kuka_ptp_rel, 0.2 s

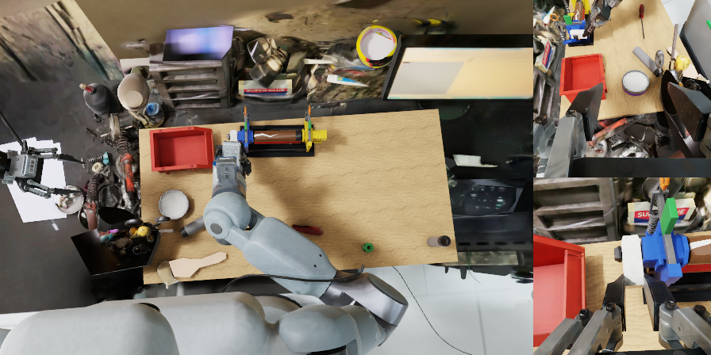R joints -60 64 -19 110 62 -26 66, 425 -97 223, 65 -5 -76, -6 -100 1, 18. L joints 52 -23 -12 -93 -31 -4 86, 341 231 407, -12 -81 -57, -99 14 0, 61. Camera 145 -157 1460, 16 -1 -99, -7 -100 0

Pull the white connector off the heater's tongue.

R: PTP_REL {A1 -1.90, A2 -0.61, A3 -0.81, A4 1.56, A5 -1.15, A6 1.08, A7 0.65}
R: GRIP(0.0)
L: GRIP(59.7)
